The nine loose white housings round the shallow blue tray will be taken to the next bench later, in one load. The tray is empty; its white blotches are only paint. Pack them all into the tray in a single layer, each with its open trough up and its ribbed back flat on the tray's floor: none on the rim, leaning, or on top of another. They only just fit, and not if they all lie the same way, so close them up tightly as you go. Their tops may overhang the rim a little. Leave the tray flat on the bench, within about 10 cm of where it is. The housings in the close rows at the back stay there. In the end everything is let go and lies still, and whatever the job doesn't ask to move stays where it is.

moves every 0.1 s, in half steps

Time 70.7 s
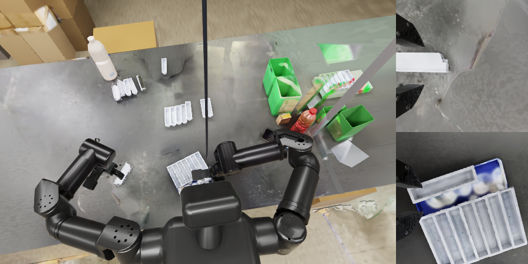C563 R512795334479596518492480598037e595699323 L387800341500600500408500540059e380698279

R505472484507566555500
R508476483503564558500
R516478481497562560505
R518480480495558562505
R520484478490552565505
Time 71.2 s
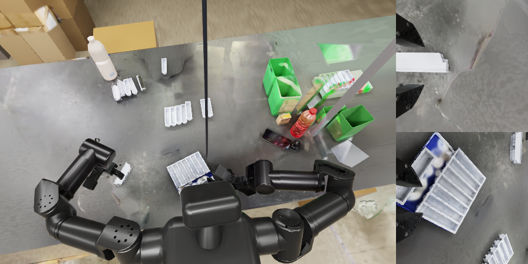C563 R511785334445571543555492583040e624707294 L387800341500600500408500540059e380698279

R521488470484548567500
R525490472480544568500
R523490472478538572500
R512492481479530560500
R495490490482522549500
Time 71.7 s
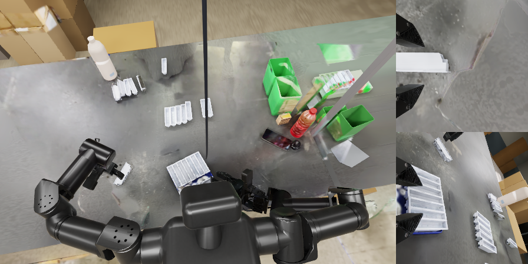C563 R514777332428538558569543558042e630708277 L387800341500600500408500540059e380698279

R474498502492510527500
R471518507497502506500
R481512506
R494502503
hold
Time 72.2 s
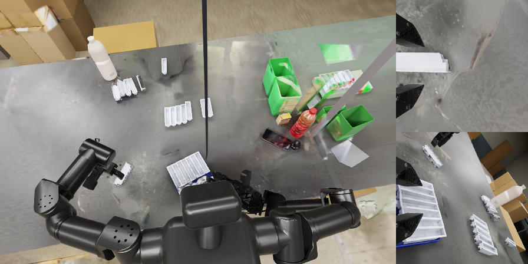C563 R510779332426534559567550555042e627714278 L387800341500600500408500540059e381699279

hold
L502522498
L506544497
L509562489
L509568487
L505554488
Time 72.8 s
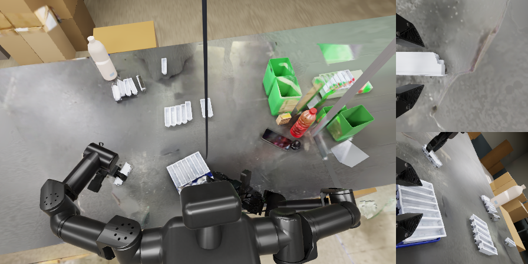C563 R510779333426534559567550555042e627714278 L388811340500600501408500540059e382702280

L503536492
L502518498500502500460
L502508498500502500460
L502504496498500500460
L502504496498500500462
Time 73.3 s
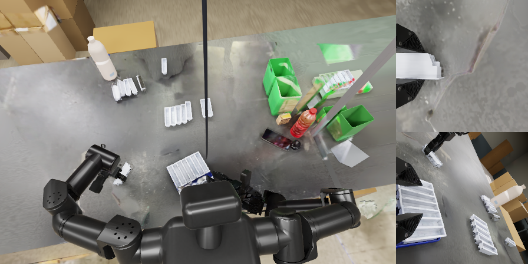C563 R510779333426534559567550555042e627714278 L388814340500600501409499540039e383704281

L502502496498500500462
L502502496498500500462
L502482496
L502462496
L509420507505486494490
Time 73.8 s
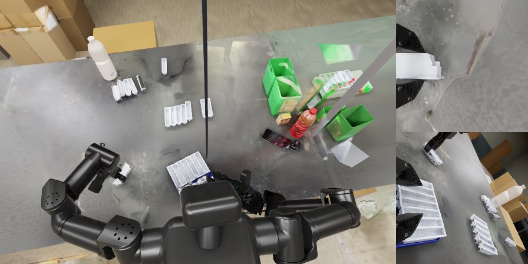C563 R510779333426534559567550555042e627714278 L389809338501600499408501539039e382702280

L517388512507470491490
L550406525511446485490
L588440530514426479490
L605470519506410472490
L607476514503396468490e479490438
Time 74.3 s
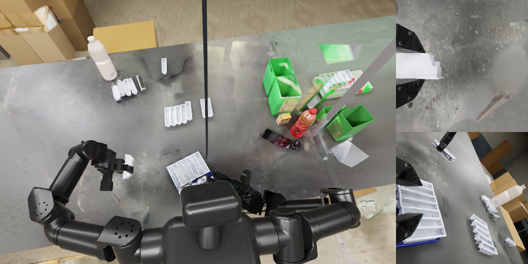C563 R510779333426534559567550555042e627714278 L406793345515598512401515496039e379699274

L604480507495388463490e476484428
L595490492490392459490e478482428
L586498486486404459490e485486440
L581502487483416460490
L579500493485428461490
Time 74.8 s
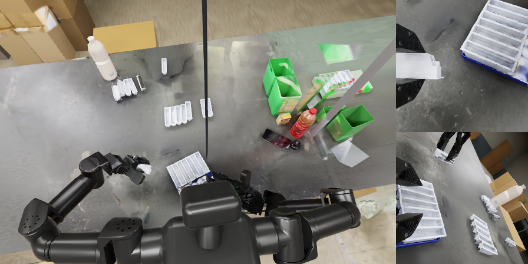C563 R510779333426534559567550555042e627714278 L429788349533590527451541423039e375696261

L580496499488430459490
L580496499482432456490
L580496499478438452490
L584492507480438452490
L583490509478438452490
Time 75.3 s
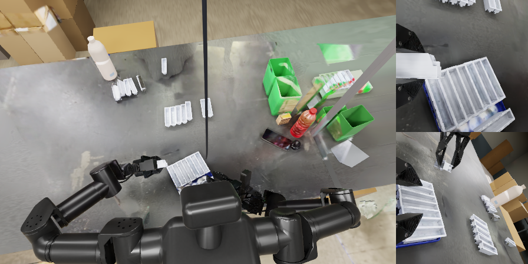C563 R510779333427534559567550555042e627714278 L449786352549578540525531408039e376699261

L592488508475444448490
L587490512473444445490
L591490514471446443490
L597490513469450443490e525570508
L609486514467452441490e536586507
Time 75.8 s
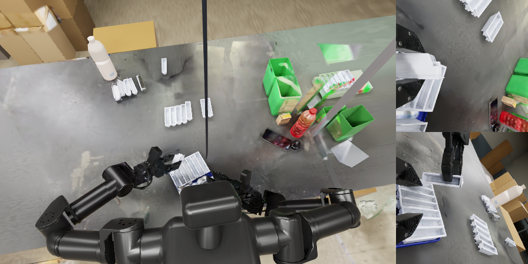C563 R510779333427534559567550555042e627714278 L473782356562560550572483433039e380710264

L622488509463454437490
L619480493472468453490
L612468480483480470490
L582464479493492483490
L550474480499500494490
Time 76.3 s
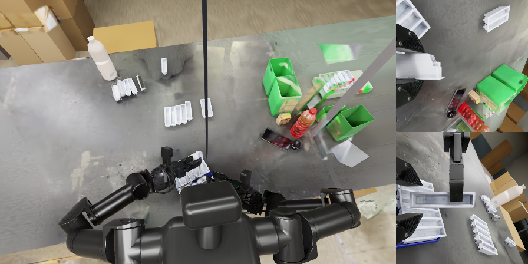C563 R510779333427534559567550555042e627714278 L498776354567550555574450455039e388726266

L521488490e510516495
L510494495e507512493
hold
hold
hold
R487510509
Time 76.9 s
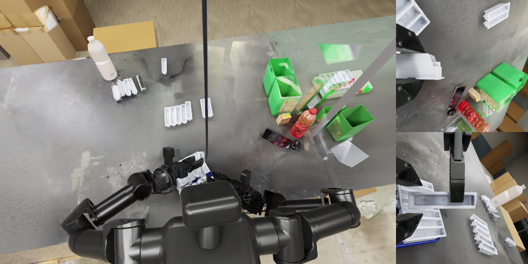C563 R509779333427534559567550555042e626715279 L499775353567550555574450455039e389728266

R472520518
R464522521500500502500
R464522523
R472516518
R481510512
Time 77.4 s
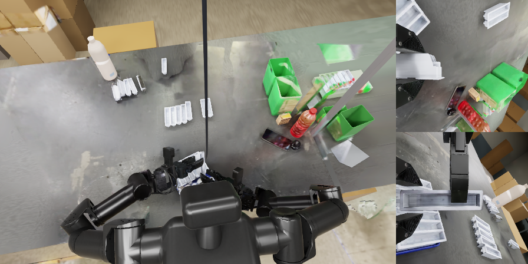C563 R502784337426534559567550555042e621722283 L500775353567550555574450455039e390728266

R491506507500502500460
R498502502500502500460
R500500500500500500468
R500500498500500500473
R500500498500500500473
R500500498500500500473
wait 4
L500500500500500500520
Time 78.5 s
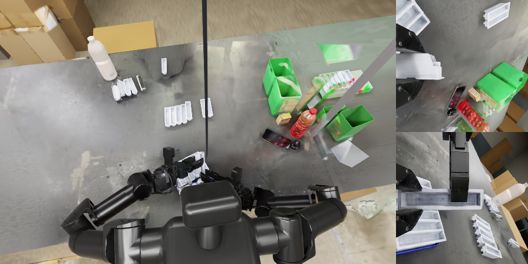C563 R501785338427534559567550554028e620723283 L500775353567550555574450455039e390728266

L500500500500500500520
L500500500500500500517
L500500500500500500508
hold
hold
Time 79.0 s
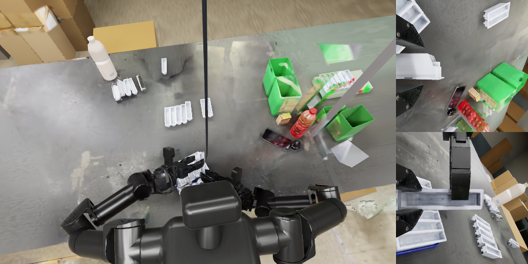C563 R501785338427534559567550554028e620723283 L500775353567550555574450455057e389726265

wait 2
L485490489
L472480477
L439468458501504506500
L415458442503508512500
R506496497501496492490 L382476447505518531500
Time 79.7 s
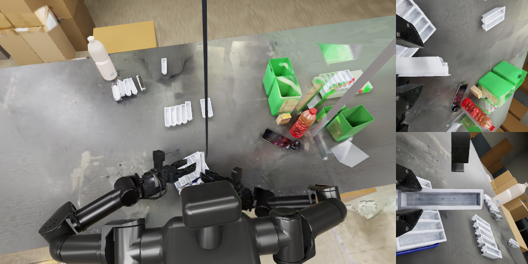C563 R501785337427535559568549555028e620722284 L487767343567553552574455450057e379711259

R511494493504490482490 L366500454508528545500
R514492497512482461490 L352510471509536553500
R512492499515474443490 L351514477509544557500
R508480505518464437490 L351512485509552557494
R505476509516458437490 L353510485507556555494
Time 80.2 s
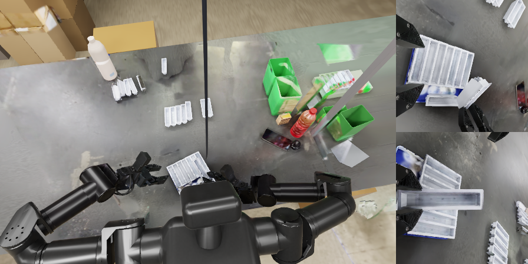C563 R506787333437563545566513574028e623711291 L452771334554579530558492419055e373682253

R505474516515454441490 L355510485506558549492e505432492
R500472520513448445490 L357512479500560544494e506436499
R498476522509444449490 L354524467492560539494
R494478526508442451490 L356524467491558533500
R496484528504440454490 L366520472492544525500
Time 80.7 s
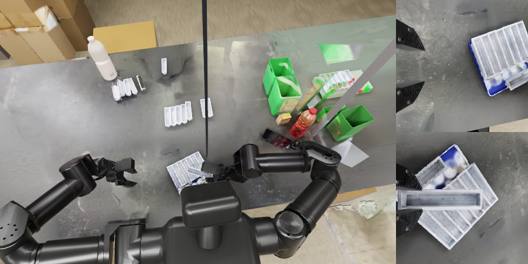C563 R508786334457587525527486595028e612701312 L419774329535594507508504400047e374671252

R494486524498436456490 L380516477492534519500
R500492526496434459490 L413512482495522514500
R498496522491434461490 L447510489497510506500
R505512516489442467490 L475504492
R502520520490450473490 L488502497
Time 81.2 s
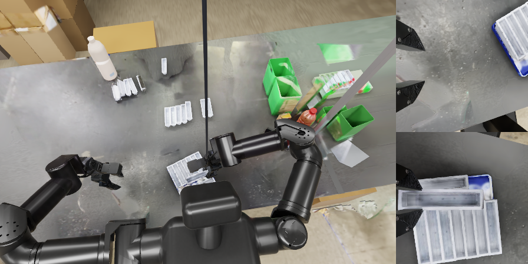C563 R507786337485599496460497592028e588683329 L401776325526597498490501401047e374670253

R511532515493474483490
R505534510501494494490
R504522502
R498508498
hold
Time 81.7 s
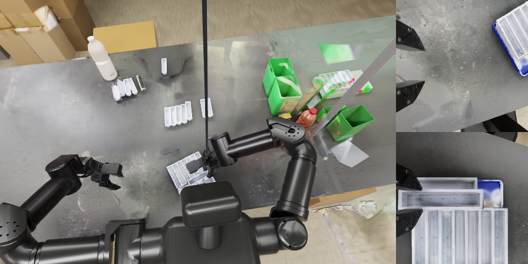C563 R508791339490599495454500589028e582683331 L401776325526597498490500401047e374670253

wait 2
R498520500
R498538500500500498490
R502550496
R500552496
R503540494
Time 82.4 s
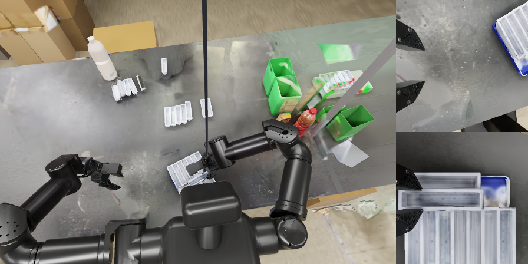C563 R508801339491599495454500589028e580688332 L400776325526597498490500401047e374670253

R503526492
R500518498
R500518500
R498512500
R500506498
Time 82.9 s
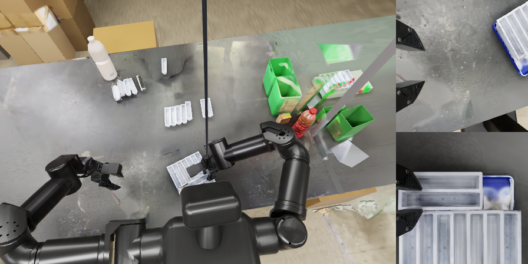C563 R508805339491599495454501589028e579690332 L400776325526597498490500401047e374670253

hold
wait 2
R498500500500500500514
R500500500500500500510
R500500500500500500508
hold
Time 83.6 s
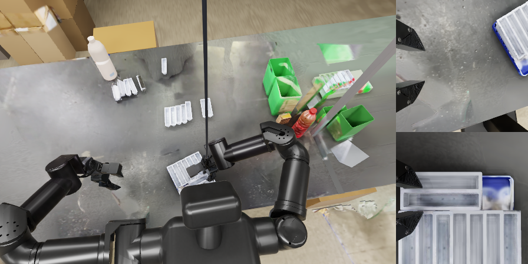C563 R508805339491599495454500589036e579690332 L400776325526597498490500401047e374670253

hold
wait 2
R500482500
R500464500
R522434504500502502500
R546416506500504502500
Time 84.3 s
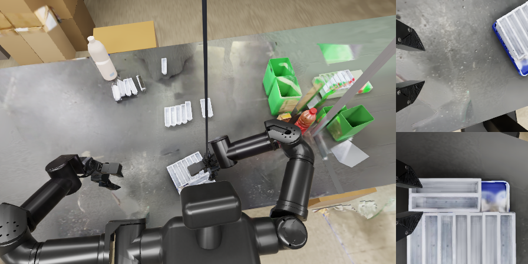C563 R511796338490599494454501589037e585685330 L400776325526597498490500401047e374670253

R587432514502508504511
R613456514501510506511
R636474510497514506519
R632474508497512506514
R620478509498510504511
